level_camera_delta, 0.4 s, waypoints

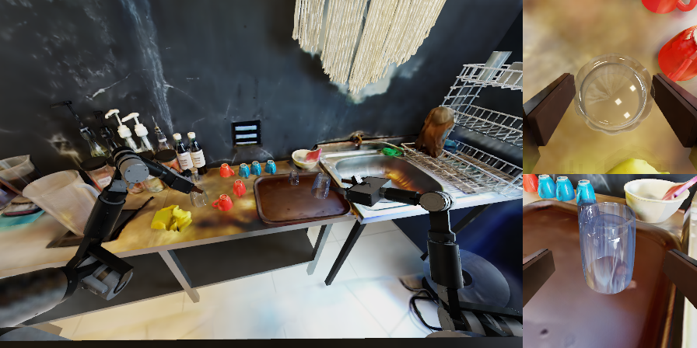R 321 484 553, -53 43 73, 81 1 58, 74. L -279 503 552, 37 82 44, 77 -1 -64, 55. Base. Head 0 38. Camera 595, 0 61 79, 100 0 0

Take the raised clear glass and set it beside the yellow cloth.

R500500500500500500500 L500504500500500500459 B499500500 E500499
